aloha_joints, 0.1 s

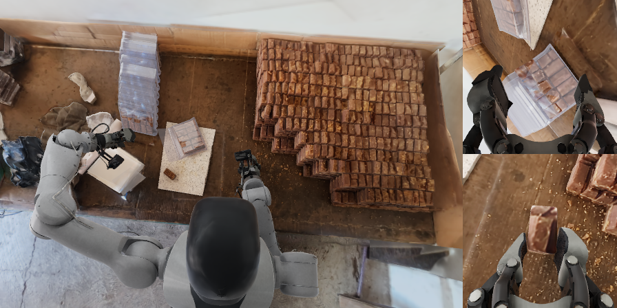R joints -90 -94 64 -127 -106 1 71, 415 -71 68, 75 16 -64, 28 -96 9, 37. L joints 130 29 -96 -69 97 18 62, 446 447 141, 31 -62 -72, -32 64 -70, 86. Camera 143 -26 1290, 23 2 -97, 8 -100 0
[2.264, 0.505, -1.671, -1.196, 1.684, 0.317, 1.085, 0.71, -1.570, -1.639, 1.126, -2.210, -1.846, 0.021, 1.235, 0.31]

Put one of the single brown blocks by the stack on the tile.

[2.264, 0.505, -1.671, -1.196, 1.684, 0.317, 1.085, 0.72, -1.537, -1.634, 1.109, -2.186, -1.791, -0.042, 1.237, 0.00]
